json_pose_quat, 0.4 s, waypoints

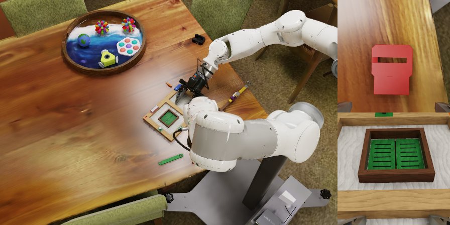R 454 129 18, -2 85 -53, 100 3 0, 43. L 235 274 83, -3 -3 -100, -82 57 1, 57. Camera -33 693 1204, 36 -36 -86, -71 -70 0
{"right": {"position": [0.454, 0.129, 0.018], "rotation": [0.346, -0.609, -0.629, -0.337], "gripper": 0.043}, "left": {"position": [0.235, 0.274, 0.083], "rotation": [0.020, 0.463, -0.886, 0.006], "gripper": 0.057}}

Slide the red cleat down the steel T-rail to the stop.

{"right": {"position": [0.453, 0.130, 0.018], "gripper": 0.044}, "left": {"position": [0.231, 0.266, 0.061], "rotation": [0.001, 0.461, -0.887, -0.003], "gripper": 0.058}}
